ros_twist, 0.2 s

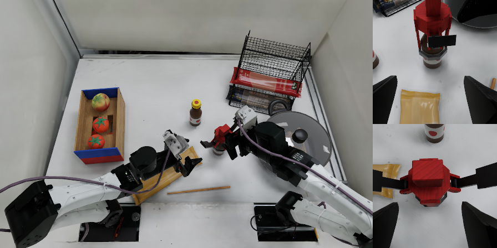R 227 -116 176, 70 53 -49, 61 -80 1, 73. L 190 21 158, 53 -84 -12, -84 -54 1, 79. Camera -155 46 951, 49 -1 -87, 0 -100 1

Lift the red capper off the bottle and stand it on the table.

right_twist: {linear: {x: 0.000, y: 0.000, z: 0.000}, angular: {x: 0.00, y: 0.00, z: 0.00}}
right_gripper: {position: 0.074}
left_twist: {linear: {x: 0.000, y: 0.000, z: 0.000}, angular: {x: 0.00, y: 0.00, z: 0.00}}
left_gripper: {position: 0.080}
